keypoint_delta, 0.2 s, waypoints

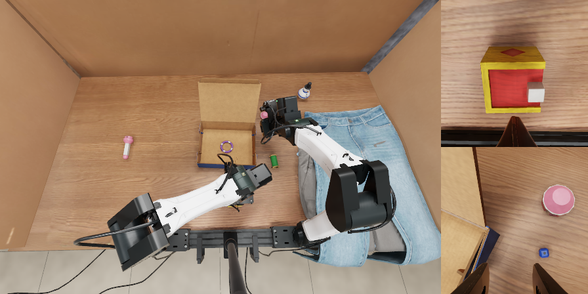R 170 721 378, -24 83 49, 93 6 36, 29. L 44 729 92, 2 100 -3, 100 -2 5, 0. Camera 826, -1 93 36, 100 1 0

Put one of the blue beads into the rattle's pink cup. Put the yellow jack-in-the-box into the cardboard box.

R517509558553505527560502487 L501502501495500506495499505
